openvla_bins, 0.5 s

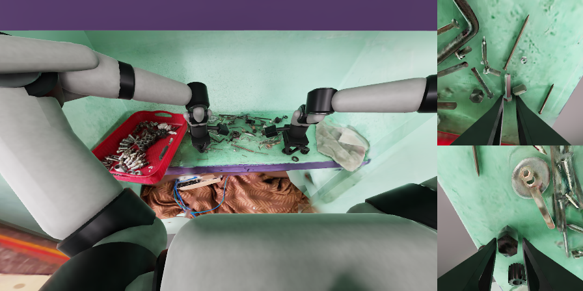R 288 17 566, 6 70 71, 17 -71 69, 34. L -72 15 570, -1 70 72, 22 70 -68, 16. Base. Camera 434, 1 -69 -72

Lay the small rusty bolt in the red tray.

128 128 128 128 128 128 100 128 127 128 129 128 128 8 128 128 128
